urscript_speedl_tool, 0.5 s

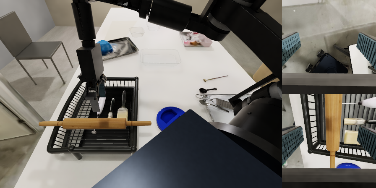R -151 387 321, 0 97 -26, 1 26 97, 82. L -579 268 -130, -22 94 24, 22 -20 96, 84. Base. Head -39 46. Camera 606, 0 72 69, 100 0 0

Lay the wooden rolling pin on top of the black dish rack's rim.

speedl(in_tool([-0.066, -0.001, -0.075, 0.01, 0.01, 0.02]), a=5) # right
rq_move(0) # right
speedl(in_tool([0.000, 0.000, 0.000, 0.00, 0.00, 0.00]), a=5) # left
rq_move(0) # left
set_base([0.000, 0.000, -0.004])
set_head([0.00, 0.00])
